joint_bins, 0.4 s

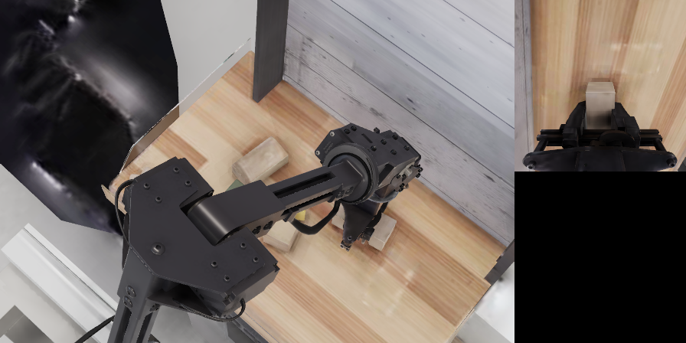R joints -7 20 20 1 50 -109, 319 -38 34, 0 -1 -100, -98 -19 0, 28. Camera 9 -165 877, 30 27 -92, 67 -74 0

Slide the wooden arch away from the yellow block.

127 133 130 128 121 127 0
